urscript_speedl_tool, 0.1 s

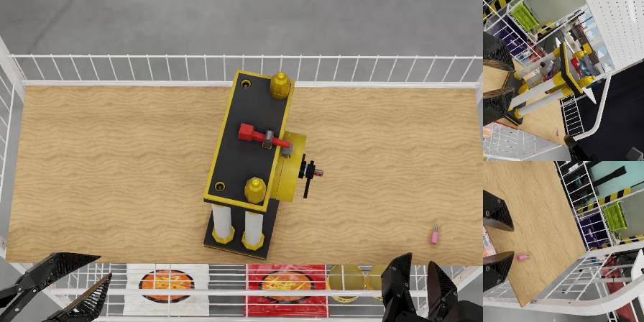R 224 949 218, 17 54 83, 92 21 -33, 26. L -162 838 186, 76 20 62, 50 43 -75, 21. Camera 1025, 0 94 35, 100 0 0

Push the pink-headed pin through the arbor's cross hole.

speedl(in_tool([-0.024, 0.063, 0.020, -0.27, 0.20, -0.48]), a=5) # right
rq_move(184) # right
speedl(in_tool([0.000, 0.000, 0.000, 0.00, 0.00, 0.00]), a=5) # left
rq_move(199) # left
